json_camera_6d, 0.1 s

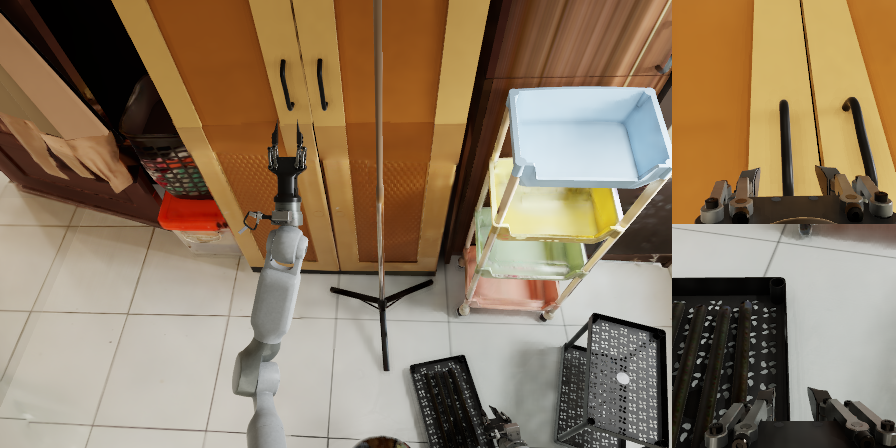R 520 638 1633, -6 -17 98, 98 -19 2, 28. L -118 -242 1146, 0 -100 -8, 99 1 -11, 48. Camera 1839, -9 -55 -83
{"right": {"position": [0.520, 0.638, 1.633], "rotation": [-0.184, -0.967, -0.176, 0.981, -0.191, 0.024], "gripper": 0.028}, "left": {"position": [-0.118, -0.242, 1.146], "rotation": [-0.108, 0.078, -0.991, 0.994, 0.013, -0.107], "gripper": 0.048}}

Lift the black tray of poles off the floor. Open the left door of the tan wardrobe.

{"right": {"position": [0.521, 0.654, 1.667], "rotation": [-0.186, -0.967, -0.175, 0.981, -0.193, 0.024], "gripper": 0.029}, "left": {"position": [-0.119, -0.279, 1.140], "rotation": [-0.109, 0.079, -0.991, 0.994, 0.001, -0.109], "gripper": 0.035}}
